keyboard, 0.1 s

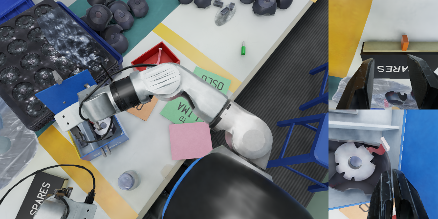R -209 582 182, -32 93 15, -50 -31 81, 2. L -283 620 -60, -32 94 10, -28 1 -96, 34. Camera 690, 0 95 31, 100 0 0

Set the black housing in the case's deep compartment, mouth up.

R> f6 x2
